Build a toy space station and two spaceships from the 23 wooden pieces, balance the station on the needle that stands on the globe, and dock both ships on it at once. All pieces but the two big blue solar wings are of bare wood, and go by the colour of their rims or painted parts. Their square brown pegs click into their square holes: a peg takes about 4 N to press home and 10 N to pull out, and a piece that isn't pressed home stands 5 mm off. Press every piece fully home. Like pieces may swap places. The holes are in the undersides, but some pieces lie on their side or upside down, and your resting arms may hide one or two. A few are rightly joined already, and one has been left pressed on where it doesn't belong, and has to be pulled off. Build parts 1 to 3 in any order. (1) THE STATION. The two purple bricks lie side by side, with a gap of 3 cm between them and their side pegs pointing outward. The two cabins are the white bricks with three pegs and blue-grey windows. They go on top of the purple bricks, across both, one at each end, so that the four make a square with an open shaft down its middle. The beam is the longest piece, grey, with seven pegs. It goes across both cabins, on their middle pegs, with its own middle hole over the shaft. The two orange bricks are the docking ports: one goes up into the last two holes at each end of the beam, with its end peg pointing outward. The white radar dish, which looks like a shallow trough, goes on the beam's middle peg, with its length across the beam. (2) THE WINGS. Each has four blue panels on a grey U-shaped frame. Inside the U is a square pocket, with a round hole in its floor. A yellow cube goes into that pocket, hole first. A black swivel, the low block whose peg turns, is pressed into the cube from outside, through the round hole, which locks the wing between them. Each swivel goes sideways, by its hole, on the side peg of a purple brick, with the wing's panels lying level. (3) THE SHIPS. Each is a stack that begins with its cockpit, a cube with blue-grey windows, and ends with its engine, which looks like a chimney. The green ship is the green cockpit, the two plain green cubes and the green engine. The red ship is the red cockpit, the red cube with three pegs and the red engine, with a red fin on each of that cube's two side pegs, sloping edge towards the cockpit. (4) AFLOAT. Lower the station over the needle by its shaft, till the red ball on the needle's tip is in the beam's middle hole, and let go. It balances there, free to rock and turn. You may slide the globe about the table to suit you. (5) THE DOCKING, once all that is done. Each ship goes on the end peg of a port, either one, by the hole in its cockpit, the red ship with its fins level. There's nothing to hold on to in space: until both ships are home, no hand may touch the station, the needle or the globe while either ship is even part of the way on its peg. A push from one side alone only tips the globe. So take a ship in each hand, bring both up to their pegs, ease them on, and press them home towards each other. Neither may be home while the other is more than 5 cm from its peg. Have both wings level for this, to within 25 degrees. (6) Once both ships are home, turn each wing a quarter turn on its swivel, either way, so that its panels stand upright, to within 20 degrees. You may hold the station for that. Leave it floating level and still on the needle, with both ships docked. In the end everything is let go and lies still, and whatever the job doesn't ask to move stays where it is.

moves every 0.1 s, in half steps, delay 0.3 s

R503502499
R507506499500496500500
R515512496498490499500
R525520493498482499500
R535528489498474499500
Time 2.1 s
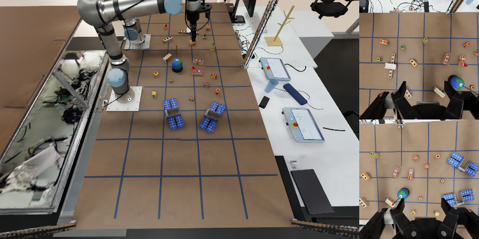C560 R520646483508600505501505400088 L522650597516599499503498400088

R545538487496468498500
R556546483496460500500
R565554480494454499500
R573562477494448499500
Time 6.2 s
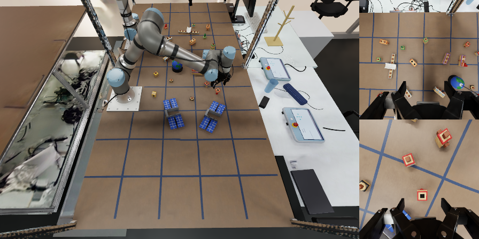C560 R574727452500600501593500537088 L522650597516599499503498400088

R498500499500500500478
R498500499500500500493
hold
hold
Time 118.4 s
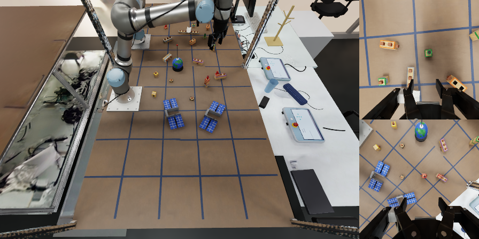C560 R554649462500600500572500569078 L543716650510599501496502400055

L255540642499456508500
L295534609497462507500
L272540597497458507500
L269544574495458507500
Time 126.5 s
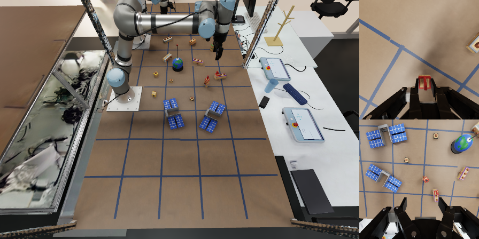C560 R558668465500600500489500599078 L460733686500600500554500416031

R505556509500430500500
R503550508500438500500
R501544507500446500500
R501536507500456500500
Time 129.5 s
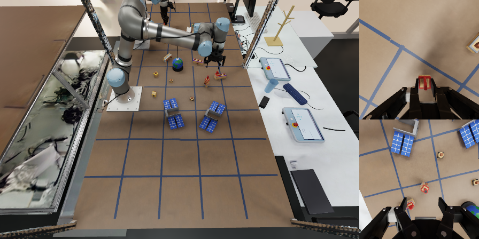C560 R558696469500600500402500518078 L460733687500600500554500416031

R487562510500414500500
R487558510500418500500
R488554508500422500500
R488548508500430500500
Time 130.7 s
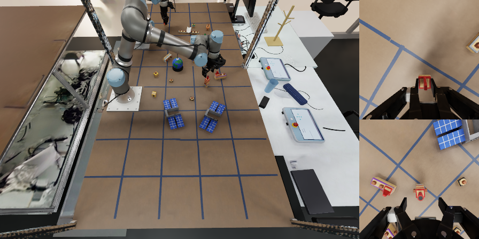C560 R554714472500600500425500434078 L460733687500600500554500416031

hold
hold
hold
R502506501500498500480
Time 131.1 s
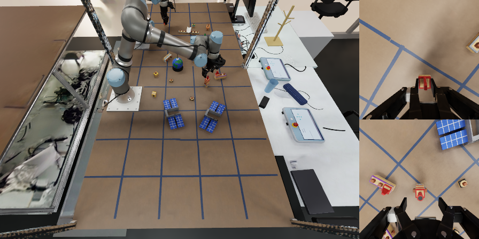C560 R554715472500600500427500432078 L460733687500600500554500416031

R503514503500498500480
R502520505500498500480
R504526506
R503528508500498500487
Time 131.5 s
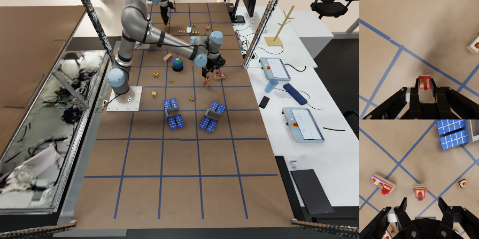C560 R554715472500600500427500431078 L460733687500600500554500416031

R503530508
R502534505
R500536504
R501536503
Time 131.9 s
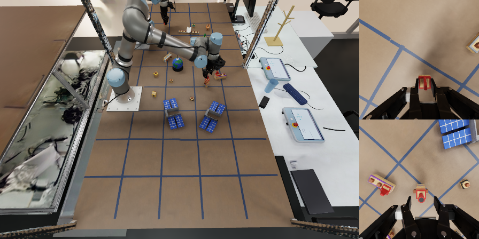C560 R554718473500600500428500431058 L460733687500600500554500416031

R499536502
R500532500
R500530500
R500524500
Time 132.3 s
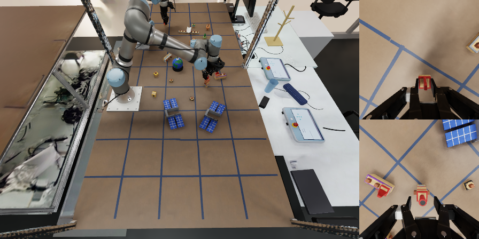C560 R554722473500600500428500430058 L460733687500600500554500416031

R500520500
R500514500
R500510500
R500506500500500500460
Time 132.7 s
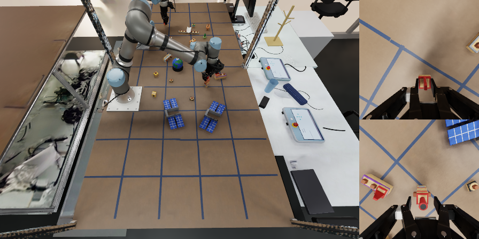C560 R554726473500600500428500430058 L460733687500600500554500416031

R500504500500500500460
R500502500500500500460
hold
R500500500500500500460
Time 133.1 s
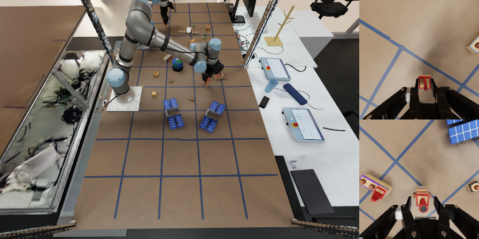C560 R554727473500600500428500430058 L460733687500600500554500416031

R500500500500500500466
R500500500500500500469
R500500500500500500469
R500500500500500500469
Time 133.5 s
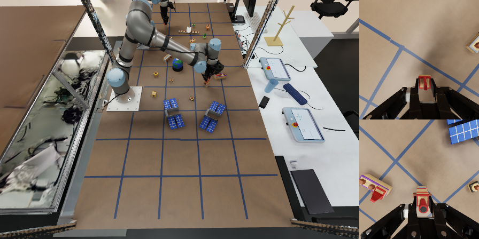C560 R554728473500600500428500430031 L460733687500600500554500416031

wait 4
R500460500
R500420500
R500420500
R503428499
R502454501
R502472501
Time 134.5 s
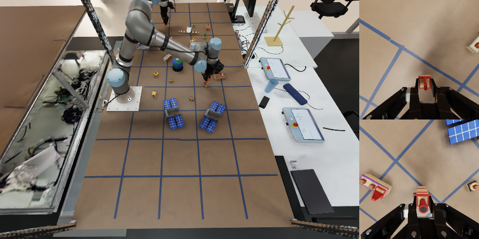C560 R554725473499600500428499430031 L460733687500600500554500416031

R502484501
R502488501
R502492501
R500494500
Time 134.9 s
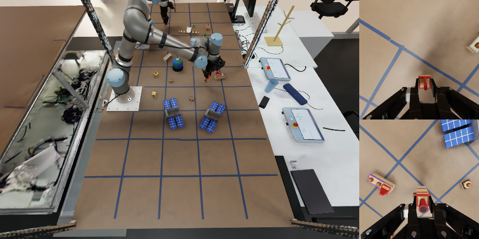C560 R554719473499600500428499430031 L460733687500600500554500416031

hold
hold
hold
hold
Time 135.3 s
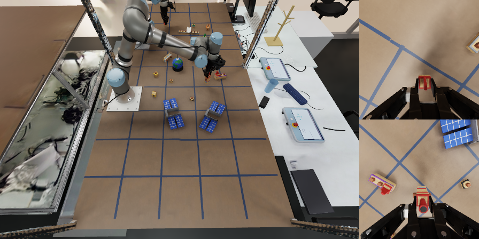C560 R554718473500600500428500430031 L460733687500600500554500416031

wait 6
R501502503500504500490
R500500504502510501490
R499500508502516501490
R498500514504522502490
R496498518504528502490
R494498524504534502490
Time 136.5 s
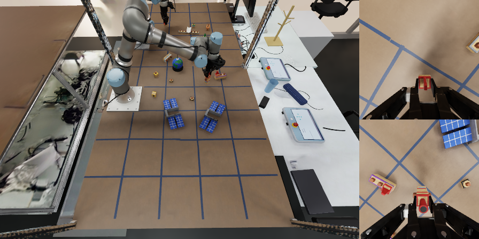C560 R554717473500600500427500431031 L460733687500600500554500416031

R492496527506540502490
R493496532506546502490
R492494534507552503490
R490494537507558503490
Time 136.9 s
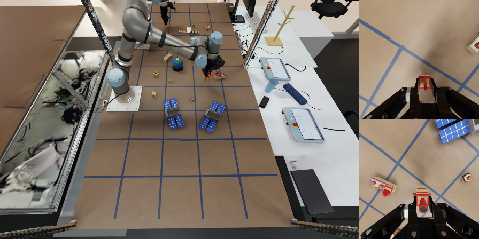C560 R554717475500600501420500440031 L460733687500600500554500416031

R489492541509562504490
R486492542509566504490
R485490546511570505490
R486490548510574507490
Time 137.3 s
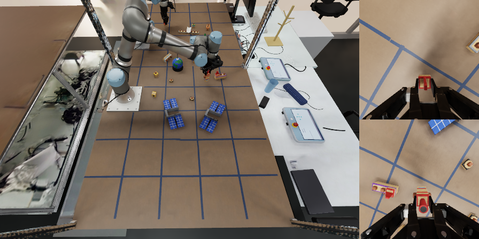C560 R553717479499600504409501458031 L460733687500600500554500416031

R486488548510578507490
R485488550511580509490
R484486552510582511490
R483486554512582512490
